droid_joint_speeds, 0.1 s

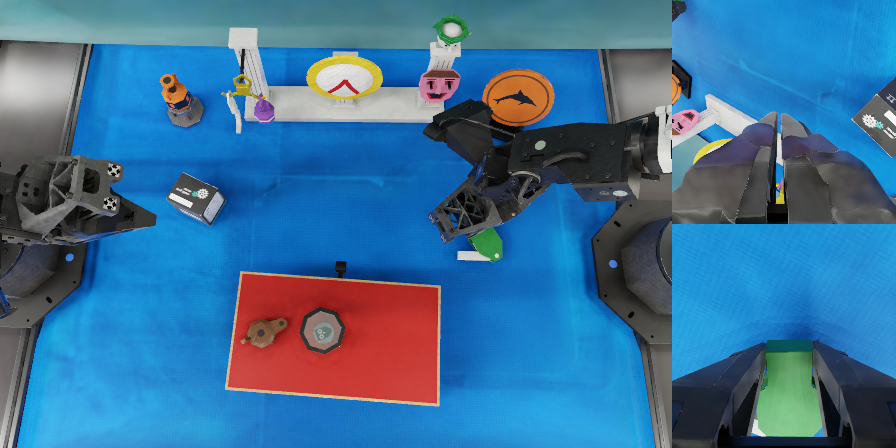R joints -14 1 43 1 46 46, 68 -194 28, 0 1 -100, 48 -88 0, 23. L joints 0 -46 51 2 45 86, 1 206 215, 3 -63 -77, -4 77 -63, 0. Camera -137 -2 687, 28 1 -96, 2 -100 -1

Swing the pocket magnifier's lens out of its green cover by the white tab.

[0.23, -0.67, 0.34, -0.22, -0.55, -0.14, 1.00, 0.03, 0.17, 0.22, 0.15, -1.39, -0.72, 1.00]
